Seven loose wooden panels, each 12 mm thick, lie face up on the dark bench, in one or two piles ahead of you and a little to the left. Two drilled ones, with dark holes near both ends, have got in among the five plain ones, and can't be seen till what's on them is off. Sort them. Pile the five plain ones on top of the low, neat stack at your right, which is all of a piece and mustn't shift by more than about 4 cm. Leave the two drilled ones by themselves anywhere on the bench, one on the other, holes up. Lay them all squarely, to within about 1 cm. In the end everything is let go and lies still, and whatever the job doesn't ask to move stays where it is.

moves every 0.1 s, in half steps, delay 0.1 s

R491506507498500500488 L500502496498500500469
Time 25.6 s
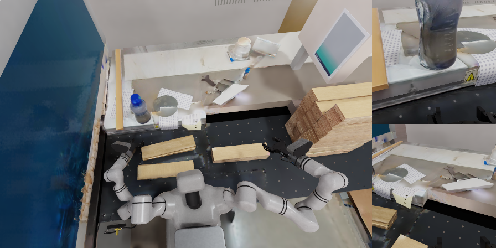C561 R602734350463559572588498548062e621730264 L415792379515556581598500482062e420779276

R481512512496502500488 L499504490494500499469
R470520519492502499492 L498504484490498497480
R463524524490502499500 L500502482490498499500
R455528528490502497500 L498502478488500499500
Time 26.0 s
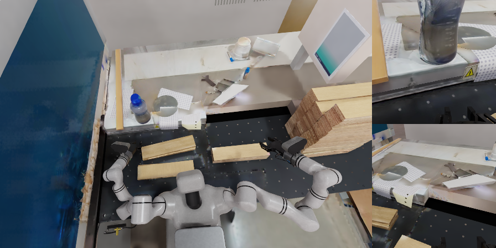C561 R598738353464562570589500546051e622730265 L415793377515560578598497483032e419778276

R449532529490502497500 L498504476486500499500
R447534527488502497500 L496504476486498499500
R445532527488502497500 L499504474486498499500
R445532525488502497500 L499502474486500497500
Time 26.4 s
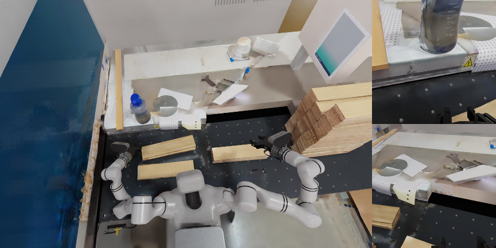C561 R587744358466568565590504543051e623727268 L415795372516568572599493485032e415776278

R443532522490502497500 L497500474486500497500
R444532518490502497500 L495502473486498499500
R442534516488502497500 L497504474486498499500
R444534516488502495500 L497502474486498499500
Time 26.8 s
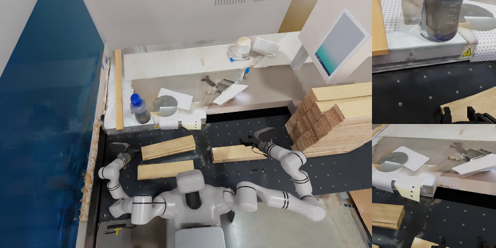C561 R576752363468573560592508540051e624720274 L415796366517574565599489487032e411773279

R442532516490500495500 L497502474486498497500
R442532512490500497500 L497502474486500497500
R443532510488500497500 L497502474486500497500
R443532508488502495500 L496502476486498499500
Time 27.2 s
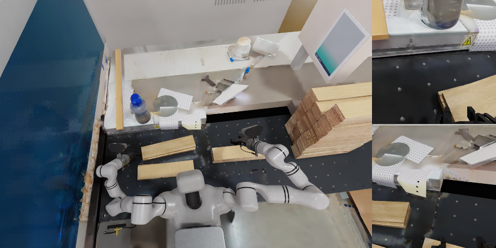C561 R564759365470579554593511536051e623708282 L415796361519580557598485489032e407770280

R441530508490502495500 L497504474486498499500e469472491
R441530506492500495500 L499504474486498497500e465468486
R441528506492500495500 L491504471484496498500
R441524504492500495500 L493504471484498498500
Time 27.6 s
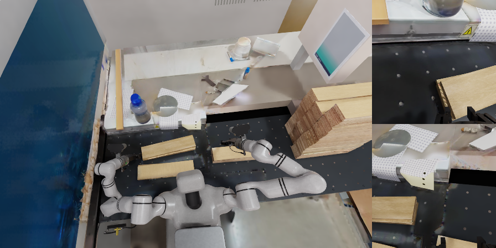C561 R553768365472584546594513532051e616692292 L415797355520585549598482492032e402765279

R429520507494498497500e490540616 L497504474486500497500
R415528501492496497500e484562635 L497504474486498497500e473468487
R412530495492494499500 L497504474484498496500e469464485
R421530490490494501500 L491504471484498498500
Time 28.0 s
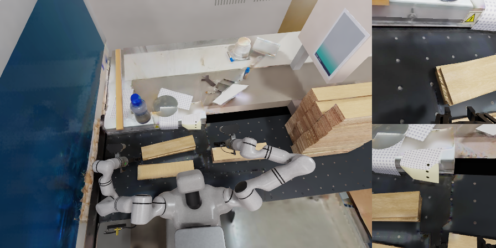C561 R543775365476588541595514527051e611694311 L415798350522589540597478495032e398761279

R433536487488498499500 L493506471486498499500
R435536483488500499500 L499506474486498499500e481470490
R436536481488500499500 L499506474484498496500e477466488
R440538478488502499500 L491506473486498499500
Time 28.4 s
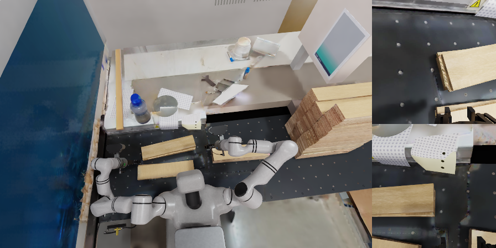C561 R530782363477591534596515525051e602702328 L415800344523592531597476498032e395756278

R440538474488500501500 L493508473484496496500
R443540470488500501500e443538548 L497510472484498496500
R447540470488502499500e441540542 L496508476486498497500e483470490
R449542465488502499500 L499510474486498497500e481466488
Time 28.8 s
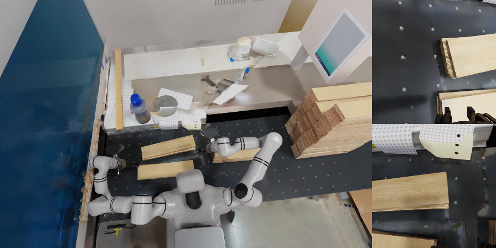C561 R519790358477594526596517521051e590708338 L414801339525594522596474502032e393752278

R452540463488502499500 L491510475484496498500
R454540459488502499500 L494512475484496498500
R456540457488502499500 L498512478486498497500
R462538458488500499500 L500514480486498497500e490480499
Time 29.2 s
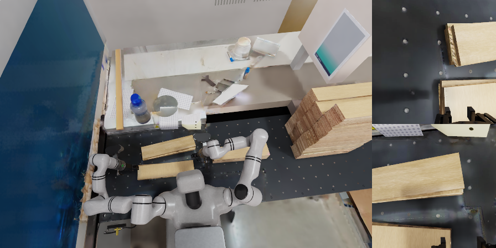C561 R510798351479596519597518516051e579714344 L413804334527596512596472507032e390748277

R470532463490500499500 L500514484488498497500e490476497
R479520474492500499500 L495506491494498499500
R484516476 L497506492496500500500
R488516479498502500500 L499506492496500500500
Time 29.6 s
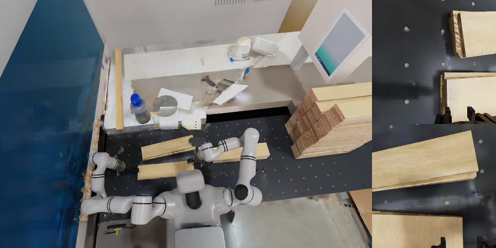C561 R505803344479597513597519514051e572718346 L413806331528596506595471510032e389745277

R488516479e483522504 L499506492
R489512485498500500500e488520503 L499506494496500500500e494486495
R491510485 L500506496e494486495
R495508489 L496502498
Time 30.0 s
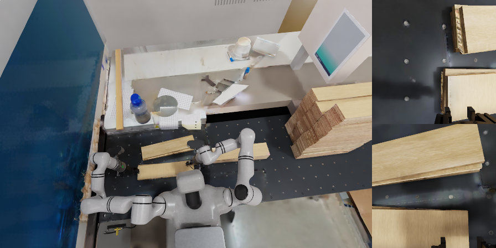C561 R502806341480597512597519513051e569721347 L414808329529596503595471510032e389744277

R497508490 L498504498
R497508490 L498506496
R495508487 L500504496
R497506492 L500504496
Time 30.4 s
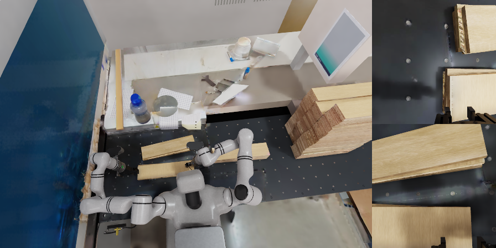C561 R501808339480597512597519513051e567722347 L413808329529596503595471511032e389744276

R498502496
hold
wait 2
R503510506 L503510506
R507520511 L507518513
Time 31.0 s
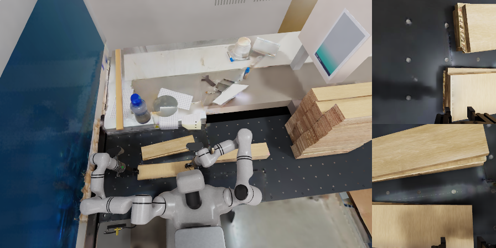C561 R501808338480597512597519513051e567723347 L413809329529596503595471511032e389744276

R507528513 L510524517
R503528508 L509524515
R502522504 L505518511
R502518502 L503516506
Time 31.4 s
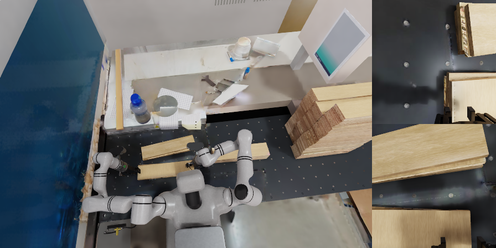C561 R502813341480597512597519513051e568726347 L414813331529596503595471510032e390746278

R502516502 L502514502
R500516500 L502514500
R500514498 L500512500
R500514498 L500512500
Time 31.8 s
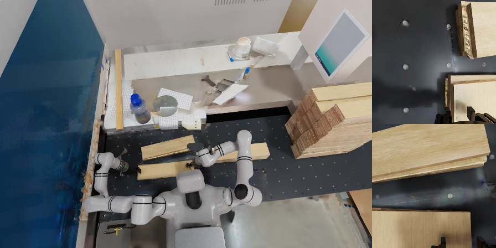C561 R502816341480597512597519513051e568728347 L415816332529596503595471510032e390748278

R500514500 L500512500
R500512500 L500512500
R500508500 L500508500
hold
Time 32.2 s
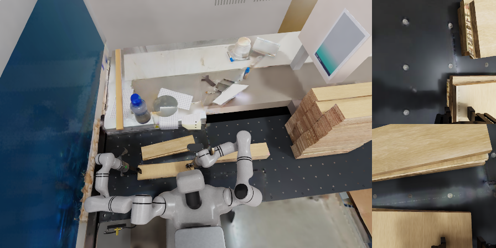C561 R502818341480597512597519513051e568729347 L415818332529596503595471510032e391749278

R502504498
R502504498
R502504498
R502504498
R504504498
R504504498
R502504498
R502504498
R504504498
R504504498
R502504498
R504506498 L498506500
R504506498 L498508500
R504506498 L498506500
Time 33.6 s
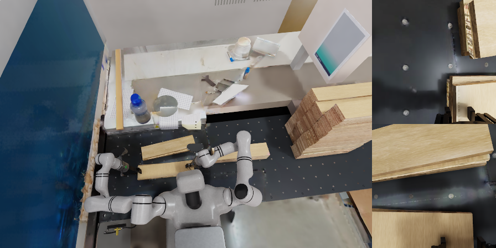C561 R502818341479597512597519513051e568729347 L415818332529596503595471510032e391749278

R504506496 L498506500
R504506496 L498506500
R504506496 L498506500
R506506497 L498506500
R506506497 L498506500
R506506497 L500506500
R506506497 L498506500
R506506497 L498506500
R506506497 L498506500
R506506497 L498506500
R506506497 L498506500
R506506497 L498506500
R506502499 L498500500
R506498501 L498494500
R496498500 L508494501
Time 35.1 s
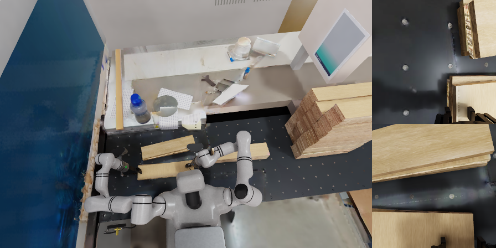C561 R502818341479597512597519513051e568729347 L415818332529596503595471510032e391749278

R484500500 L518498502
R476500498500500502500 L524498504502502498500
R476498496498500504500 L526498503501502494500
R484492496 L518490502
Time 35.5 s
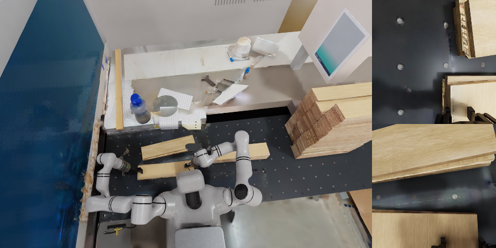C561 R500818341480597512597519513051e566729347 L417818332529596503595471510032e391749278

R484486496 L516484502
R484472496 L516472504
R484460500501498506500 L514460505
R484470502501498506500 L514470505
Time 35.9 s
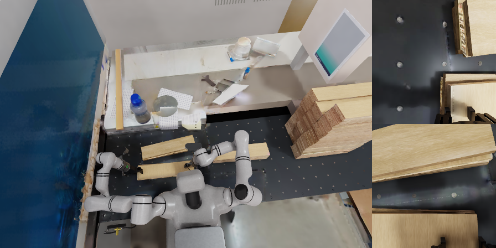C561 R500815341481598511598518512052e565728347 L417815332529596502595471511032e391748279

R484486500501498506500 L514486505
R484492500 L514494503
R482492500 L514494503
R482492500 L514494503
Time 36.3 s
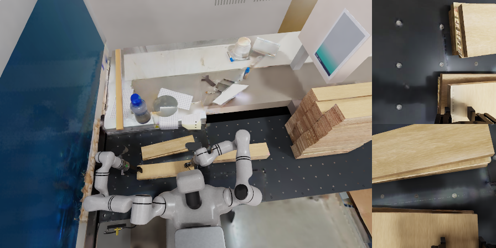C561 R500813341481597511598518513052e566726347 L417813332529596503595471511033e390747279

R482492500 L514496503
R484492500 L514496503
R484494500 L514494503
R482494500 L514494503
R484494500 L512496503
R484494500 L512496503
R484494498 L512496503
R484494498 L512496503
R494486501 L523488506
R506480505 L533482507
R519472508 L547472511
R527468509 L555468514
R537462512 L565464517504504496500
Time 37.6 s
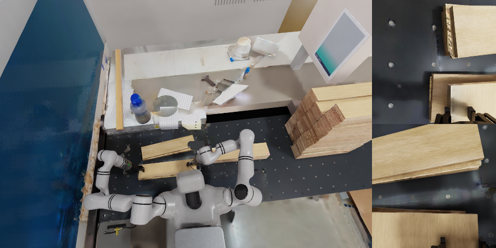C561 R505810342480597511597518513052e571724346 L422810333529596503595471512033e391746282

R543460512 L571462517502504496500
R549466513 L577466518502506496500
R551472513e571492473 L578470520502506496500
R553480513500504504500e572498467 L581478518502506496500
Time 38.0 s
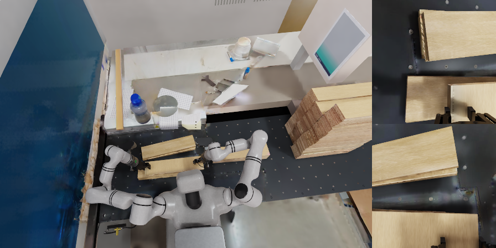C561 R516804344480597512597518514052e584719343 L433804336528596503595471512033e392745289

R555488514 L584484521503506494500e515494546
R557492512 L586490521505506494500e519496546
R555494514499502506500 L584492523504504496500
R555496514499502506500 L584492523504504496500
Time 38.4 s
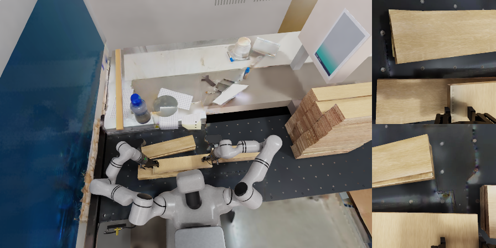C561 R530802347481597512598518513052e598717335 L447802338528596502595472511033e395744298

R557496512 L584492525505504494500
R557496512 L586492523503504494500
R557496512498504504500e550498443 L586492523503502494500
R557496512498504504500e544500444 L586492525505502494500
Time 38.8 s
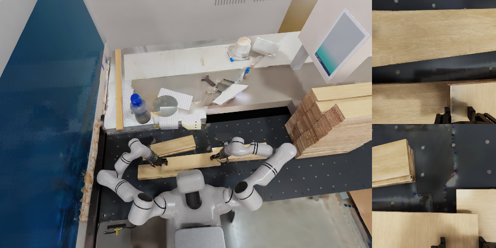C561 R543801350480597512597518513052e609715324 L460802341528596502595472511033e402745308

R557498508498504504500 L586492523505504494500
R560498506498504504500 L586490523503504494500
R557498510499504506500 L586490523503502494500
R557498510499504506500 L588492521503502494500
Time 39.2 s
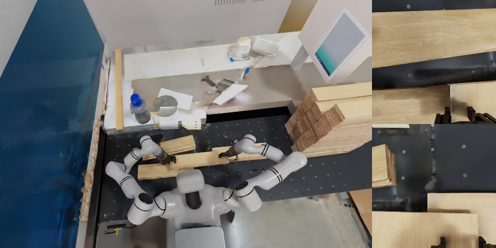C561 R557801353480597512597518513052e616714314 L474802345528596502595472510033e411745318

R557498508498504504500 L586492521503502494500
R557498508 L586492521503502494500
R557498508 L586492521503502494500
R558498506498504504500 L587492519
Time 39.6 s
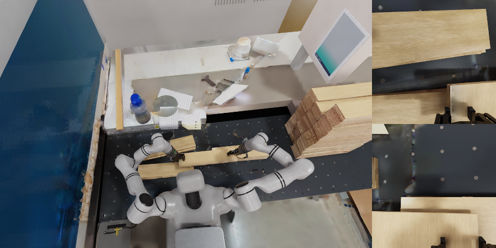C561 R571801356480597512597518513052e620712305 L488801348528596502595471509033e422744325

R556498506498504504500e511510473 L587492519
R556498506498504504500e508514479 L587492519
R554502504495502506500 L585492519
R554502504495502506500 L583492519
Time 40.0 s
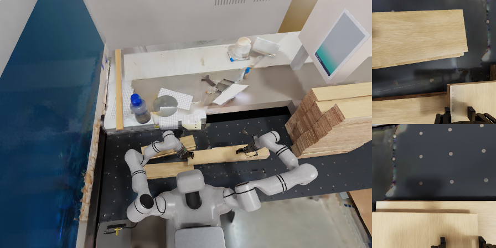C561 R585800359481597513598518512052e622713300 L502801351529596502595471509033e434742330

R552500505497504506500 L583494519e573492514
R552500505497502506500 L583494519e573492510
R552500505497502506500 L583494515500502496500
R552498505 L583494517
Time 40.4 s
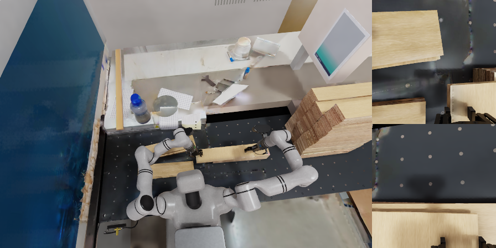C561 R599800362480597513598518511052e622714299 L516801354529596502595471509033e447740332

R552498505 L583492519
R550498507 L581492518
R545500509 L577494518
R539500508 L571494515502502498500
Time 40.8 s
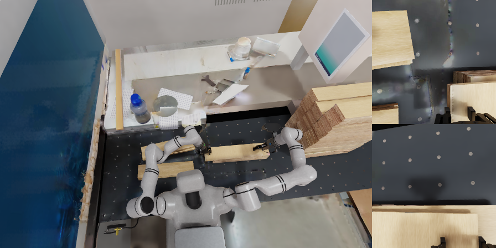C561 R613800364480597513598519510052e622716300 L530801358530596502595470508033e460736333

R535500508 L567494513
R530504505 L561498512
R522506504 L553502509
R504504500 L536500506
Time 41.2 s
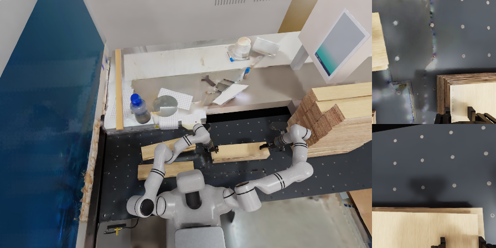C561 R623800366480597513598519510052e621719305 L540801360529596502595471507033e471731330

R492510499 L524504502
R490518497 L522512504
R488520497 L520512504
R484516498 L516510504
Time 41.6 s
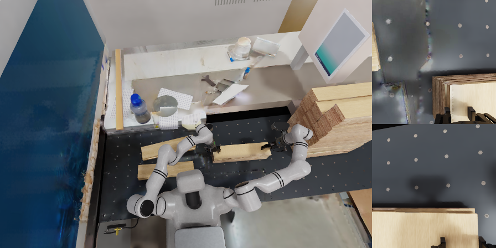C561 R626803367480597513598518509052e620721307 L543804361529596502596471507033e476730329

R488508499498498504500 L508502503
R494502497498498502500 L502498502500500498500e491490505
R498500498 L496496504e491486507
R496500496 L497492506
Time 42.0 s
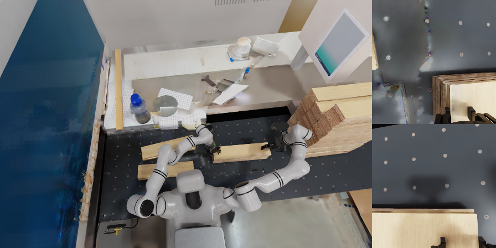C561 R626804367480597513598518509052e620722308 L543805360529596501595471507033e475730329

R500500496 L491494507
R504498496 L487494505
R508496497 L483494506
R505498494 L487498507
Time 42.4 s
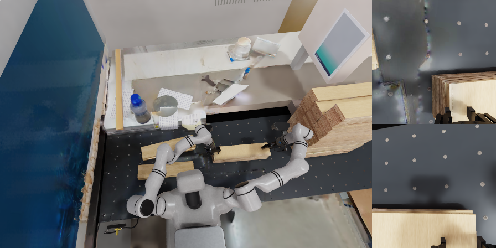C561 R627804367480597513598519510052e619722310 L543804360530595501595469506032e473730330

R501502494e503504492 L491500507
R499502494 L493500505
R497502494 L493500505
R499502494 L493500507
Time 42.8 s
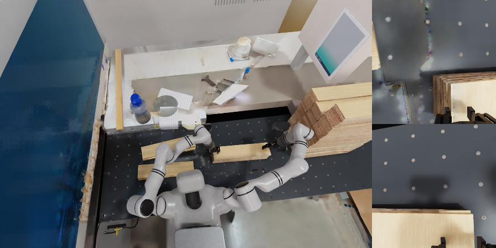C561 R628804368480597512598519510052e619722310 L542804360530595502595470507032e472730330

R499502494 L495500506
R501502494
R500500496
hold
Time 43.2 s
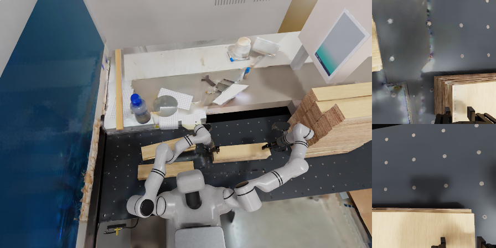C561 R627804367479597512598520510052e619722310 L542804360530595502595470507032e472730330

hold
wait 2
R500486500 L500486500
R500474500 L500474500
R482470498 L484470496
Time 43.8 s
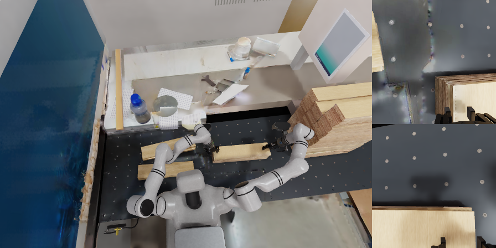C561 R627803366479597511598520510052e619721309 L541802361530596502595470507032e471729331

R464474496502502498500 L465476492
R449486489 L445488490
R442496482 L433496489
R436498481 L425500488
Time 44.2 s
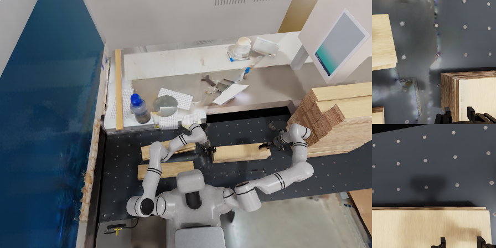C561 R618799365480597512598519509052e621718304 L534798359530595502595470507032e463730333

R437498484 L427500488
R435498485 L427502488
R433500485 L427502486
R435500485 L427500486
